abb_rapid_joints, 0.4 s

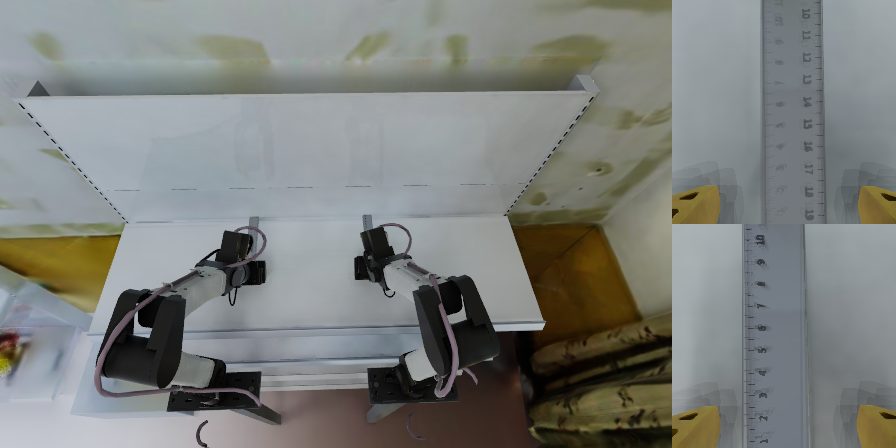R joints 16 86 36 -14 8 15, 303 -169 26, 45 -1 -89, -1 -100 0, 60. L joints -12 85 34 -13 -5 -11, 303 188 26, 46 0 -89, 0 -100 0, 61. Camera -124 -39 934, 54 -3 -84, -3 -100 1
T_ROB_R: MoveAbsJ [16.1,85.7,35.8,-14.1,8.1,14.7], vmax, fine, tool0;
T_ROB_R: g_MoveTo 60.0;
T_ROB_L: MoveAbsJ [-12.2,84.5,34.3,-13.3,-5.3,-10.7], vmax, fine, tool0;
T_ROB_L: g_MoveTo 60.6;

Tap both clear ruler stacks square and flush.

T_ROB_R: MoveAbsJ [16.9,87.2,34.5,-12.1,8.3,15.5], vmax, fine, tool0;
T_ROB_R: g_MoveTo 60.6;
T_ROB_L: MoveAbsJ [-12.3,86.2,33.5,-11.9,-5.2,-10.9], vmax, fine, tool0;
T_ROB_L: g_MoveTo 61.1;
